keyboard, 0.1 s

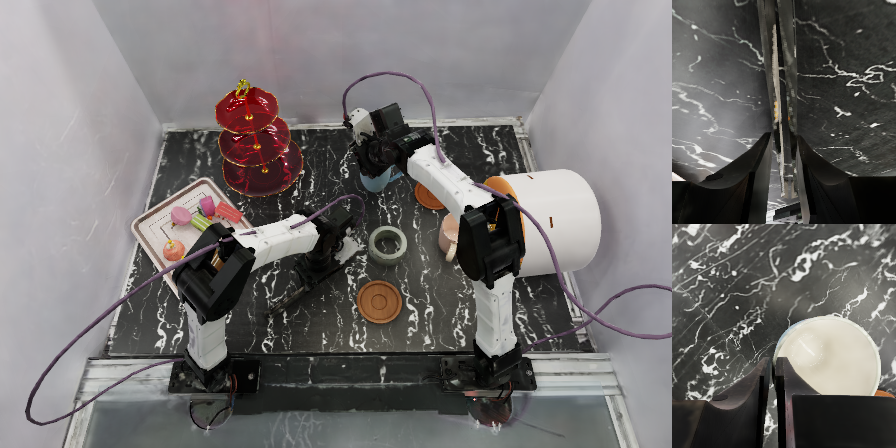R 50 817 638, -47 73 50, 70 -4 71, 5. L -91 943 374, -1 100 -1, 61 0 -79, 16. Camera 965, -2 86 50, 100 3 0

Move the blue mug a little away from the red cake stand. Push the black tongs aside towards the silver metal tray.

R> d7 f2 w6 e8 x5 L> a5 r14 s4 e1 x16
